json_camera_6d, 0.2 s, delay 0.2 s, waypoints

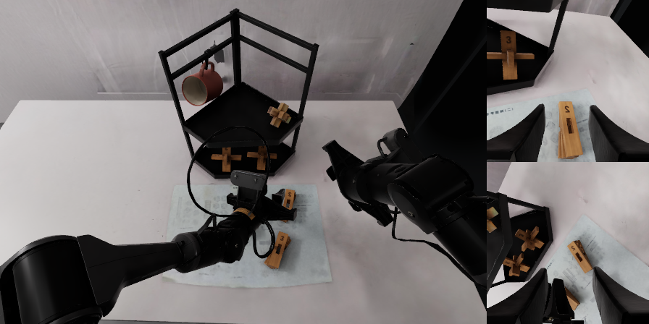R 190 36 524, -2 2 100, 59 81 0, 41. L 71 72 658, 50 -34 80, 86 15 -48, 39. Camera 715, -1 -57 -82
{"right": {"position": [0.190, 0.036, 0.524], "rotation": [0.806, -0.592, 0.028, 0.592, 0.806, 0.001], "gripper": 0.041}, "left": {"position": [0.071, 0.072, 0.658], "rotation": [-0.042, -0.929, -0.368, 0.863, 0.151, -0.481], "gripper": 0.039}}

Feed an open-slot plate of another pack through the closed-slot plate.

{"right": {"position": [0.190, 0.035, 0.524], "rotation": [0.807, -0.590, 0.036, 0.591, 0.807, -0.005], "gripper": 0.040}, "left": {"position": [0.081, 0.160, 0.622], "rotation": [0.237, -0.972, 0.002, 0.792, 0.191, -0.580], "gripper": 0.039}}
